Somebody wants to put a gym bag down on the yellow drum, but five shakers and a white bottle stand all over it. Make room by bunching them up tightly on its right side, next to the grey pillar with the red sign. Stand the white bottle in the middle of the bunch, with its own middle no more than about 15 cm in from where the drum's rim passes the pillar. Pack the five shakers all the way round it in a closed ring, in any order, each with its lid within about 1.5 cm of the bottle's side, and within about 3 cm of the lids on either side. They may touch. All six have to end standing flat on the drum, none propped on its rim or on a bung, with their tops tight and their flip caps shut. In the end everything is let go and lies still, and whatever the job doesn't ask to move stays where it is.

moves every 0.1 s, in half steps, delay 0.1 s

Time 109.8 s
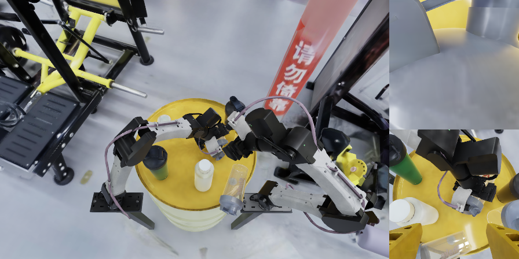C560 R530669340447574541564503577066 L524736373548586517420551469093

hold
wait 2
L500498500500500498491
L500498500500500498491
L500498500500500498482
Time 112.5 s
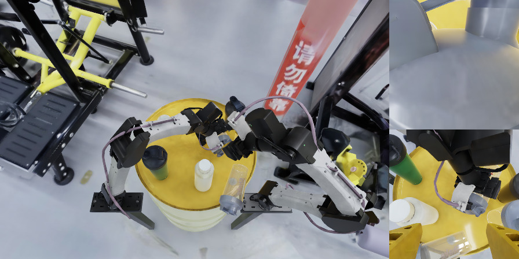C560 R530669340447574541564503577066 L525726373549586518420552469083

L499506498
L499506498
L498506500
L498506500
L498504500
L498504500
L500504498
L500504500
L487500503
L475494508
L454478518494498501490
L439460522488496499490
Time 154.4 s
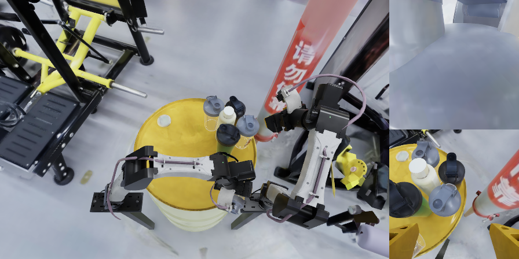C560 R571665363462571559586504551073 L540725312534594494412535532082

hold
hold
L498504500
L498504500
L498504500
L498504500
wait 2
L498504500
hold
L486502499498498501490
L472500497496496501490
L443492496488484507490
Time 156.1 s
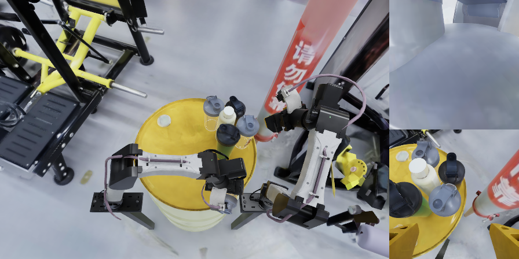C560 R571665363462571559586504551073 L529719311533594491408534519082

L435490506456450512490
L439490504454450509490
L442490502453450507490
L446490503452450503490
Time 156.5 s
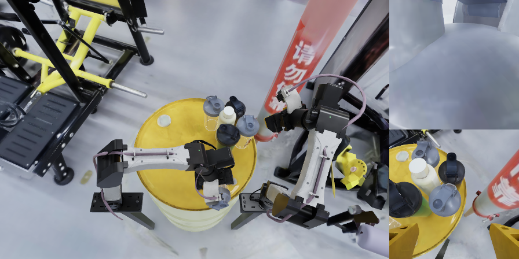C560 R571665363462571559586504551073 L520715313533593483406532489082

L450492504451450500490
L455494505451450496490
L459494506450450494490
L461496507451452490490
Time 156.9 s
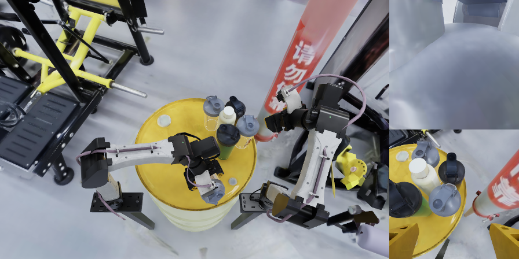C560 R571665363462571559586504551073 L512712316541588475414529458082

L463496507451452488490
L465498510452452486490
L464502512452452486490
L466506514453452482490
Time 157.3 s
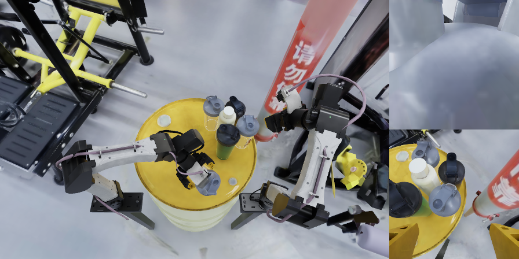C560 R571665363462571559586504551073 L507709319557577474432528432082

L467508517453452482490
L469510519455452481490
L470512521456452479490
L469516525458450477490
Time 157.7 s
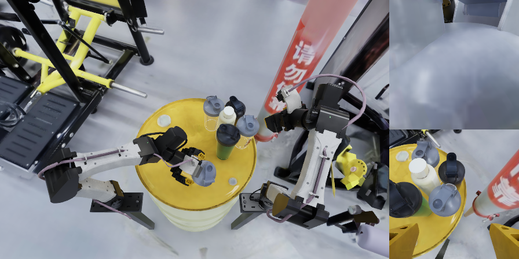C560 R571665363462571559586504551073 L503708324575563481457525413082

L470520528461450476490
L471522534463450476490
L473524541465448477490
L474528553469446476490
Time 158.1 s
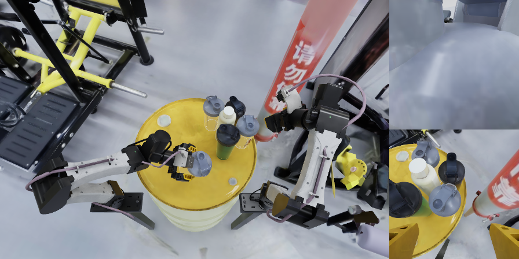C560 R571665363462571559586504551073 L501706330590544495485520403082

L474530562471444474490
L476534572475442475490
L476538581477440476490
L480548596478440480490
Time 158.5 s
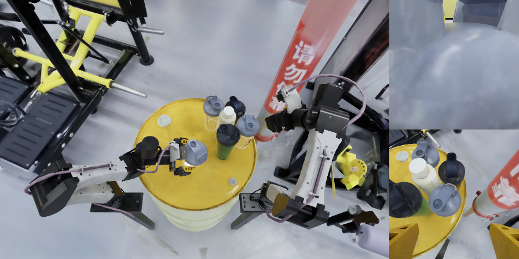C560 R571665363462571559586504551073 L500703339596522517514514402082

L482554607480442483490
L492554609482452489490
L499556605484462496490
L511544596490476500490
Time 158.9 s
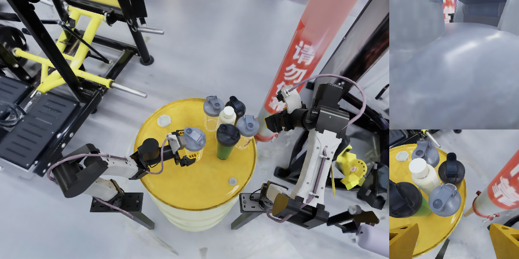C560 R571665363462571559586504551073 L501707353591512539539505408082

L524520588497486497490
L527514573499492498490
L526516560
L526518546
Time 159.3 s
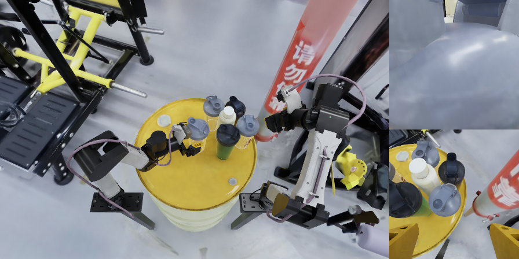C560 R571665363462571559586504551073 L505711366588512546547502412082

L528520536
L527522525
L526524519
L522522518
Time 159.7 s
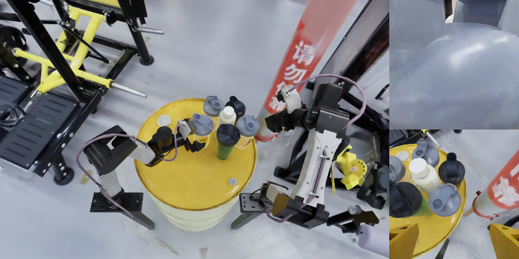C560 R571665363462571559586504551073 L509712371587512547547501412082

L523522514
L522520512
L518520511
L514520512
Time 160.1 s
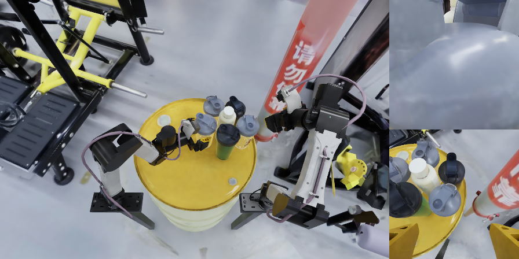C560 R571665363462571559586504551073 L513713372588512546546501411082

L512518511
L508522510
L504526509
L502528507
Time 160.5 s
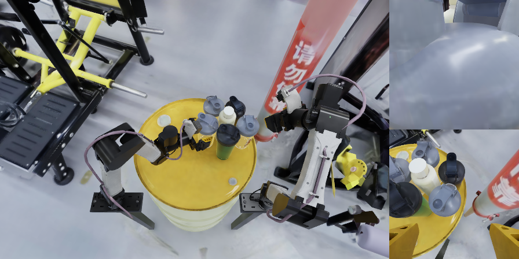C560 R571665363462571559586504551073 L514714373588512546546501411082

L502528507
L502526507
L501526506
L501524506
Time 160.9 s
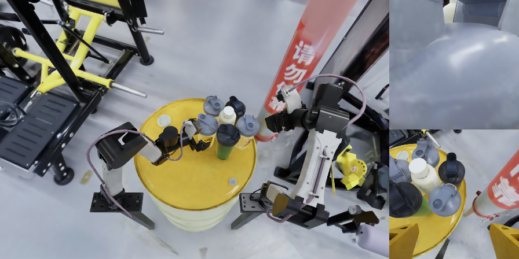C560 R571665363462571559586504551073 L514716373588512546546501411082

L501520506
L501518506
L501518506
L501516504
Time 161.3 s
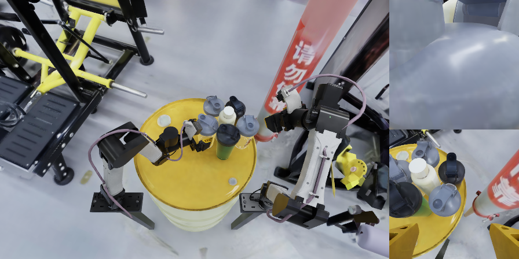C560 R571665363462571559586504551073 L514717373588512546547501412082

L501508504
L500506502
L498506500
L498506500
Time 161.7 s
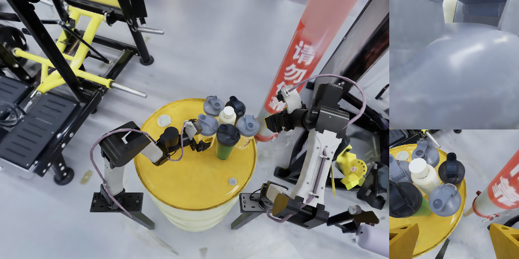C560 R571665363462571559586504551073 L515718374587512547547501412082

L498506500
L498506500
L498506500
L498506500
L498506500
L498504500
L498504500
L498504500500500502514
L498504500500500502513
L498504500500500502509
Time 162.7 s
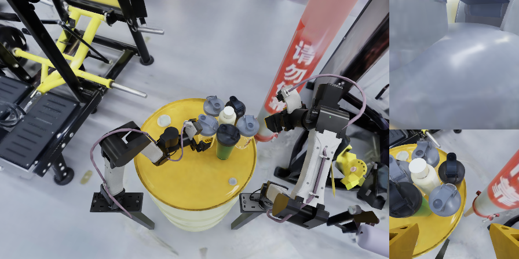C560 R571665363462571559586504551073 L515718374587512547547501412089

hold
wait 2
L499502498
L497502497
L493500494
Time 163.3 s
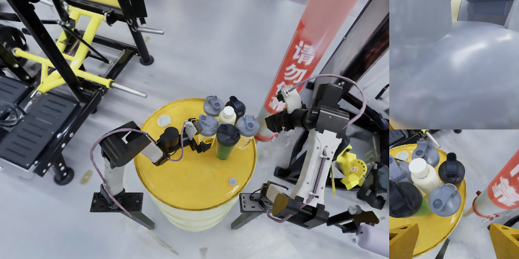C560 R571665363462571559586504551073 L515718374587512547547501412093

L489500493
L484500490
L482498489
L480492489
L478484488
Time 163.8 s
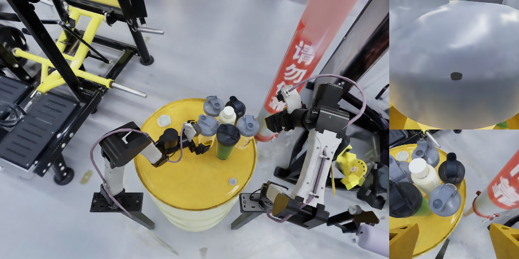C560 R571665363462571559586504551073 L513721372587515547547501412093

L476478488505500495500
L472472487505500495500
L468468486506502493500
L465466483506502493500
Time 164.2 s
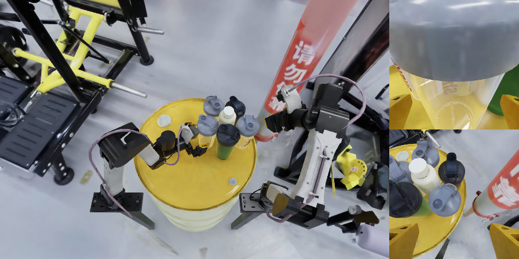C560 R571665363462571559586504551073 L509722370586517547548501412093

L463468476506504493500
L460468471505504495500
L458452471502504499500
L457438473501504504500
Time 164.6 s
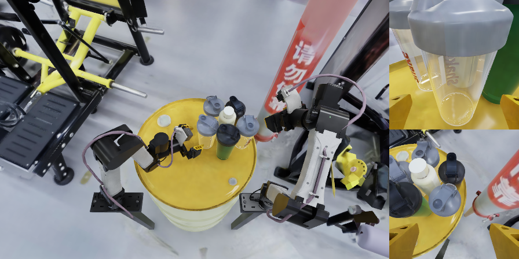C560 R571665363462571559586504551073 L503721367586518548549500413093

L463420474501504506500
L470410478500504508500
L476410482497504512500
L482398489500502510500
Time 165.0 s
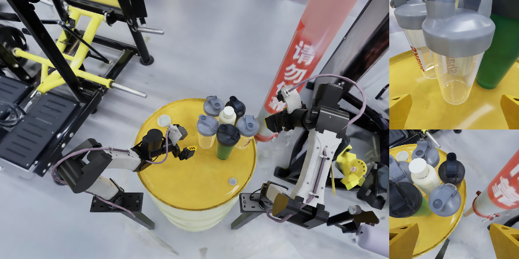C560 R571665363462571559586504551073 L495715363583532546549498413093

L490376498504500509500
L490372498503500511500
L489380501503498511500
L490388506504496509500
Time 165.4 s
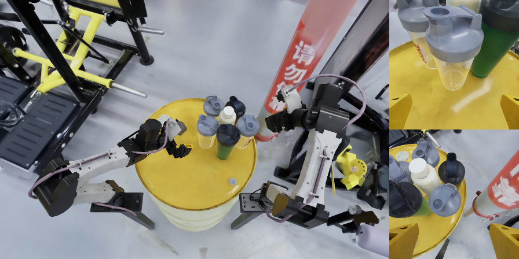C560 R571665363462571559586504551073 L491704360577548541549497413093

L494416509508498502500
L500438508511498497500
L501460504510500494500
L501466504508498494500
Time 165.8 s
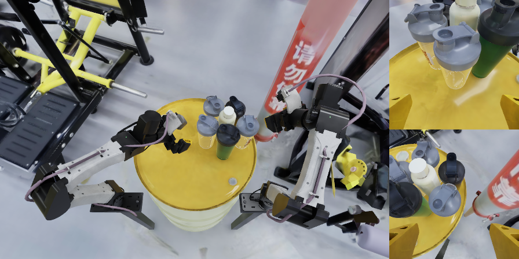C560 R571665363462571559586504551073 L490696360574553542550499413093

L501464504508500494500
L501464504508500494500
L501468502506500493500
L500480502
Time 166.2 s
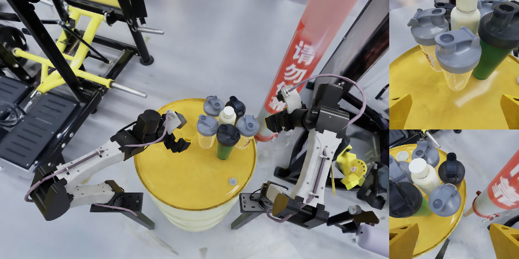C560 R571665363462571559586504551073 L490694361575551543550501413093

L500492500
hold
hold
hold
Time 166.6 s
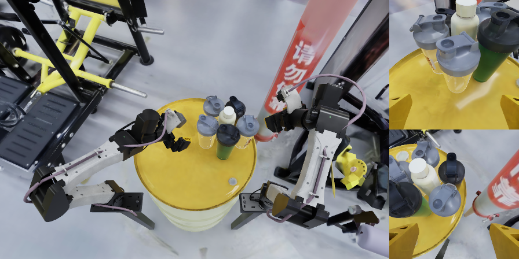C560 R571665363462571559586504551073 L490692361575549544550501413093

hold
hold
hold
hold
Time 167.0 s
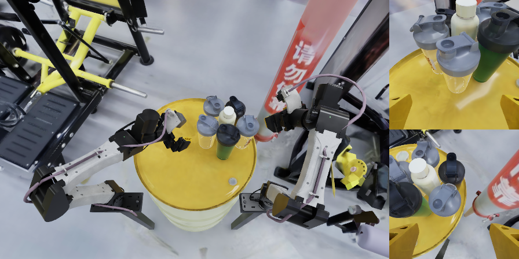C560 R571665363462571559586504551073 L490692361575549544550501413093

hold
hold
hold
hold
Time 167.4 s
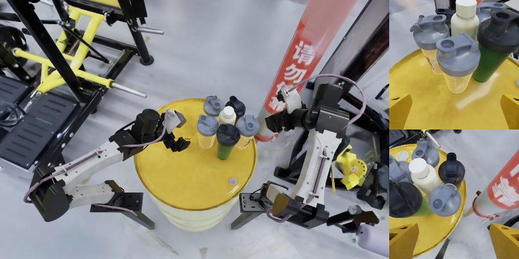C560 R571665363462571559586504551073 L490692361575549544550501413093

hold
hold
hold
hold
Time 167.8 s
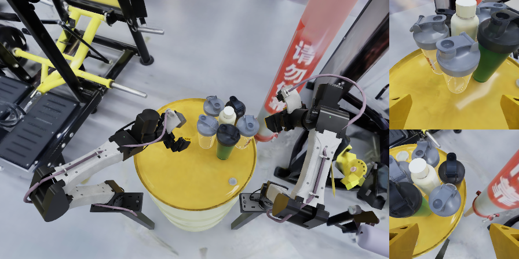C560 R571665363462571559586504551073 L490692361575549544550501413093

done
